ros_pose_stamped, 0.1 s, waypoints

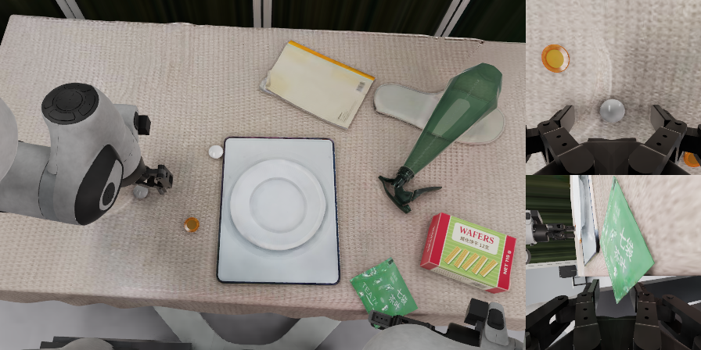R 135 -256 7, 29 90 -33, -10 -31 -94, 36. L 348 211 21, 0 0 -100, 4 -100 0, 85. Camera 82 -50 825, 36 3 -93, 7 -100 0
right_pose: {position: {x: 0.1351, y: -0.2556, z: 0.0065}, orientation: {x: -0.805, y: 0.127, z: -0.088, w: 0.573}}
right_gripper: {position: 0.0357}
left_pose: {position: {x: 0.3485, y: 0.2107, z: 0.0205}, orientation: {x: -1.000, y: -0.021, z: -0.002, w: 0.002}}
left_gripper: {position: 0.0847}

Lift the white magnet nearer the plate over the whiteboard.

right_pose: {position: {x: 0.1329, y: -0.2517, z: 0.0095}, orientation: {x: -0.810, y: 0.125, z: -0.085, w: 0.566}}
right_gripper: {position: 0.0226}
left_pose: {position: {x: 0.3489, y: 0.2110, z: 0.0203}, orientation: {x: -1.000, y: -0.021, z: -0.001, w: 0.000}}
left_gripper: {position: 0.0848}
